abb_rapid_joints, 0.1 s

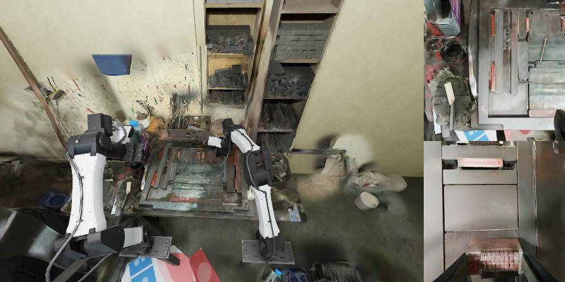R joints 17 139 119 -55 -23 -70, 482 -38 48, 10 44 -89, 99 -2 10, 41. L joints 14 76 98 -83 7 12, 275 305 316, 49 0 -87, 0 -100 0, 98. Camera -109 -42 885, 63 4 -78, 4 -100 -1
T_ROB_R: MoveAbsJ [17.5,139.4,118.9,-55.3,-22.8,-70.0], vmax, fine, tool0;
T_ROB_R: g_MoveTo 40.7;
T_ROB_L: MoveAbsJ [13.6,76.1,97.8,-83.1,6.5,11.7], vmax, fine, tool0;
T_ROB_L: g_MoveTo 98.2;

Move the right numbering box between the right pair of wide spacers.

T_ROB_R: MoveAbsJ [16.3,135.5,112.6,-47.6,-35.8,-70.0], vmax, fine, tool0;
T_ROB_R: g_MoveTo 30.3;
